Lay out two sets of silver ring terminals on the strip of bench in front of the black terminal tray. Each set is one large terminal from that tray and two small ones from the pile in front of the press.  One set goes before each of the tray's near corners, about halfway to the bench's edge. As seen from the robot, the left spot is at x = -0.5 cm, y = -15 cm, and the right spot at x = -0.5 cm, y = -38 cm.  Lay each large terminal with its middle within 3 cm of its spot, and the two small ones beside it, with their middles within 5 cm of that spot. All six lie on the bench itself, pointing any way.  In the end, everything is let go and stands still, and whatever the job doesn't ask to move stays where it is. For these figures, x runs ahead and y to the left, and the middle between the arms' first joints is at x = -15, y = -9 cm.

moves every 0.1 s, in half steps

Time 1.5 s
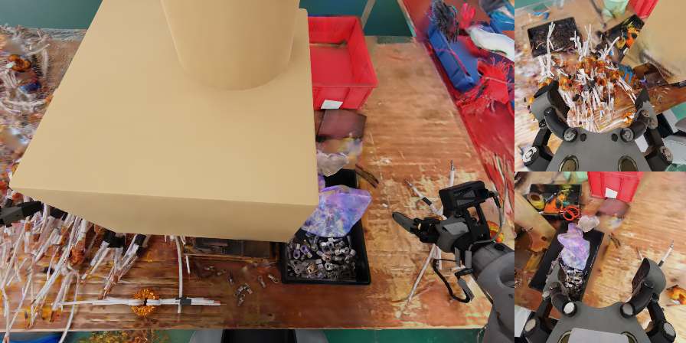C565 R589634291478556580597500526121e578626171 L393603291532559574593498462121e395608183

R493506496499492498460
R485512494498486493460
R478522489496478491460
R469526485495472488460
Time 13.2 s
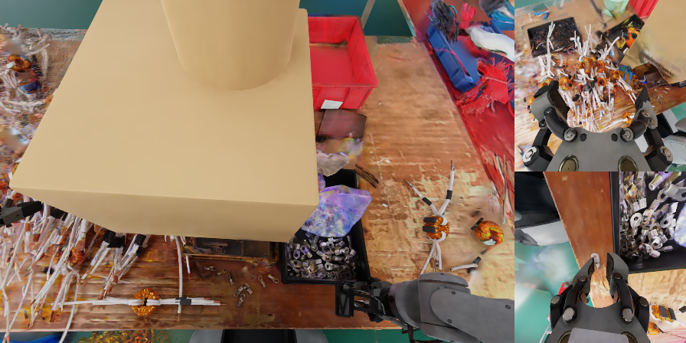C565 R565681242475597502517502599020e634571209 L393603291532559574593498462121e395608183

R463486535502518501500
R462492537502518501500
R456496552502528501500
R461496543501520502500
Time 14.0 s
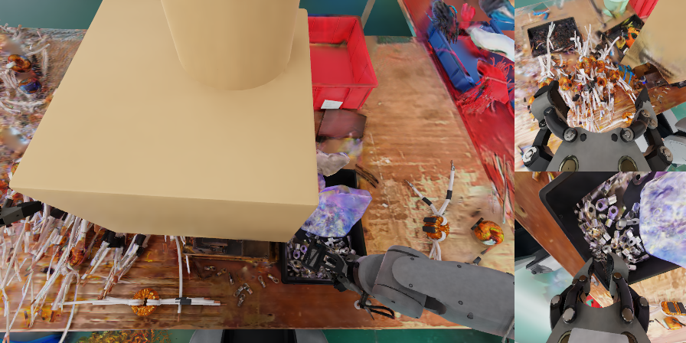C565 R549679259478597512552501585020e627581226 L393603291532559574593498462121e395608183

R467498536500520500500
R467496536501516502500
R475496528501514502500
R481498524502512501500
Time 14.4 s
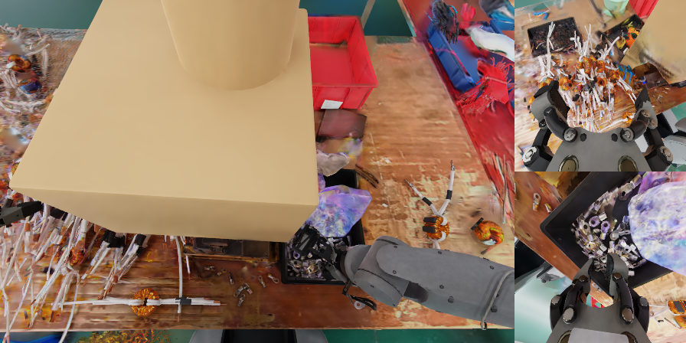C565 R544679265479597515562501579020e623584231 L393603291532559574593498462121e395608183

R482498520500510500500
R485498516500508500500
R490498514
R491498510500504500500
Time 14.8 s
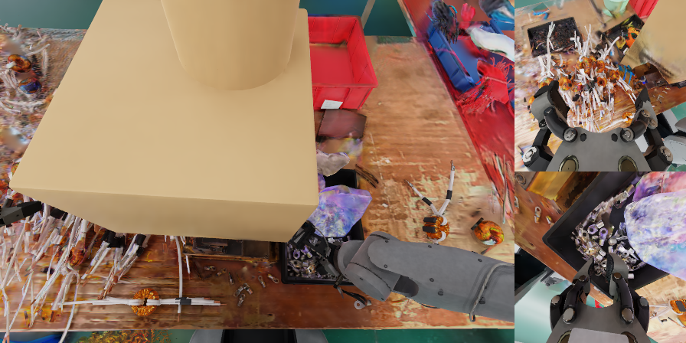C565 R542679268480597516566501575020e621586234 L393603291532559574593498462121e395608183

R491498510500506500500
R490498512500506500500
R490500512500506500500
R492498512
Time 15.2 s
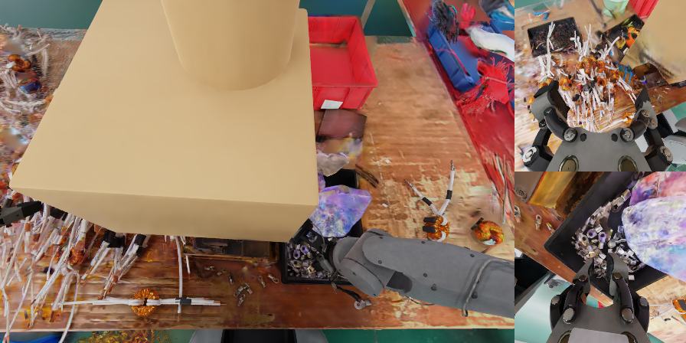C565 R540679270481597517569501573020e620587236 L393603291532559574593498462121e395608183

R496498507
R498498506
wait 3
R499522502501504502500
R502546501499506502500
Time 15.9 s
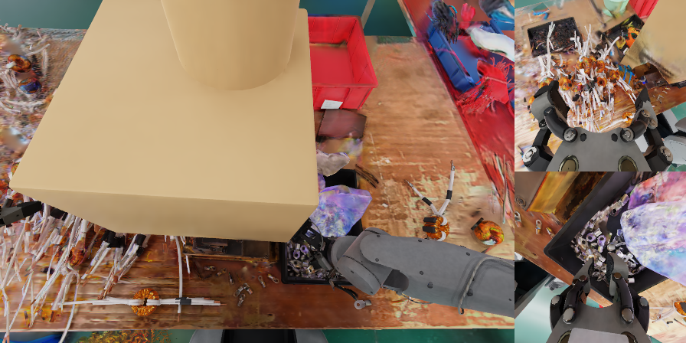C565 R539681271480596518570501571020e619588236 L393603291532559574593498462121e395608183

R504566493498506499500
R502570494501506498500
R502564492
R500554494498502499500
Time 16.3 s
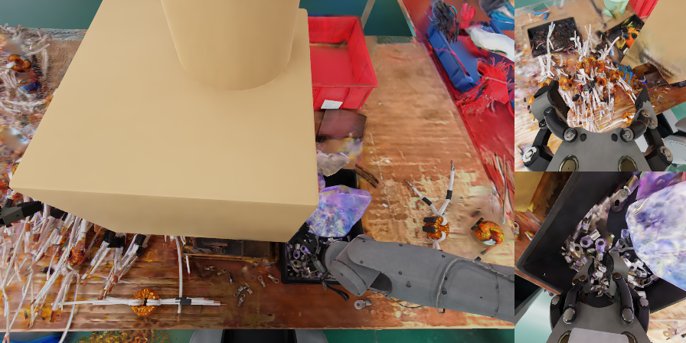C565 R540692271481596519573500569020e616593237 L393603291532559574593498462121e395608183

R499538496
R499526496e494520492
R499514498500500500480e498514491
R501506496500500500480
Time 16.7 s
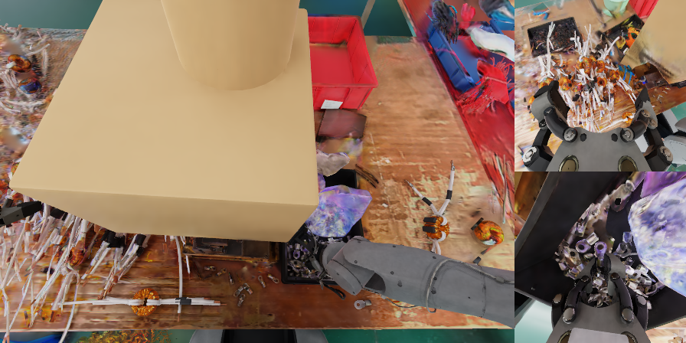C565 R540698271482596520573500568011e614597236 L393603291532559574593498462121e395608183

R500504492498500501490
R500504492498500501490
R500504492498500499490
R502490492
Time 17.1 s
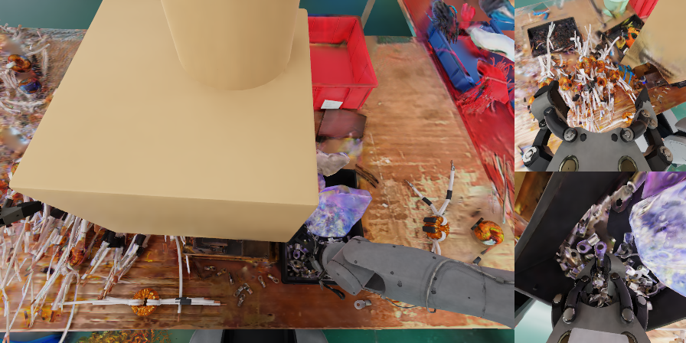C565 R539697271481596519573501568011e614596236 L393603291532559574593498462121e395608183

R502476492
R501454496
R501440504
R499434512
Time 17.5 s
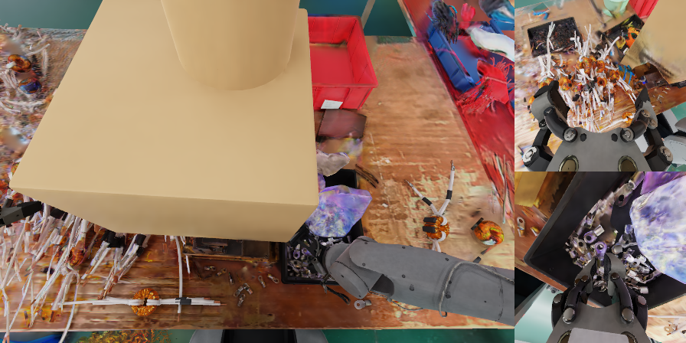C565 R540689269482597517573502569011e617593235 L393603291532559574593498462121e395608183

R500436513
R499444512
R499450510
R500470508e507496490
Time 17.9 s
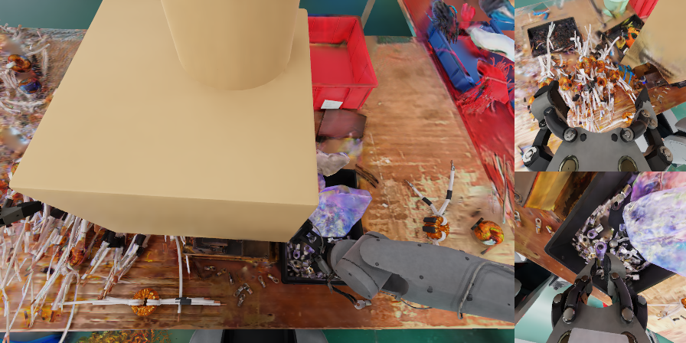C565 R540679269482597517573501568011e619589235 L393603291532559574593498462121e395608183

R501486511e505502491
R501496504
R501498504
R498498506
R498496506
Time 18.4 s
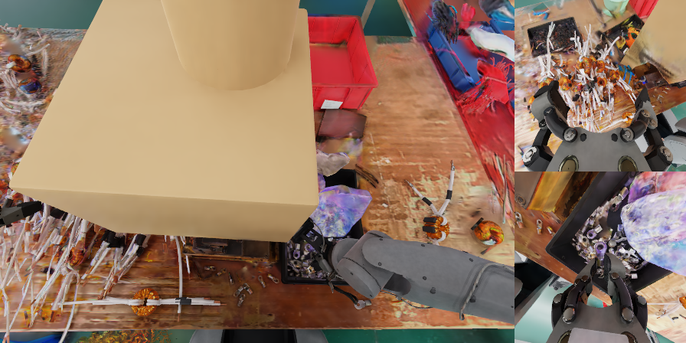C565 R540679270482597518573501568011e620590234 L393603291532559574593498462121e395608183

R499498504
R499498504
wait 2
R490498483500492500490
R480496467500484500490
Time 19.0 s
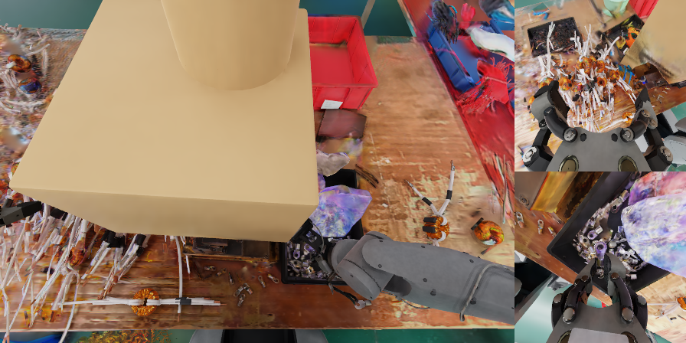C565 R539678268481597518571501571011e620590234 L393603291532559574593498462121e395608183

R470494445498476499490
R464492437500472500490
R471494450499480502490
R471498450498480501490
